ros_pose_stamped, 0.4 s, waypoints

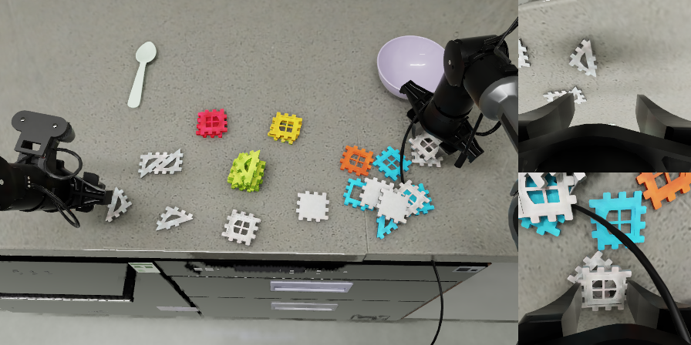R 407 -274 30, 9 -1 -100, 79 61 7, 47. L 288 299 90, 43 -13 -89, 19 98 -5, 62. Camera 4 -5 715, 45 4 -89, 2 -100 -3
right_pose: {position: {x: 0.4074, y: -0.2737, z: 0.0298}, orientation: {x: 0.443, y: 0.895, z: 0.016, w: 0.044}}
right_gripper: {position: 0.0468}
left_pose: {position: {x: 0.2883, y: 0.2994, z: 0.0902}, orientation: {x: 0.090, y: 0.968, z: -0.046, w: 0.228}}
left_gripper: {position: 0.0616}

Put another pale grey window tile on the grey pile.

right_pose: {position: {x: 0.4062, y: -0.2734, z: 0.0471}, orientation: {x: 0.440, y: 0.896, z: 0.024, w: 0.060}}
right_gripper: {position: 0.0017}
left_pose: {position: {x: 0.2883, y: 0.2994, z: 0.0902}, orientation: {x: 0.089, y: 0.969, z: -0.047, w: 0.228}}
left_gripper: {position: 0.0623}
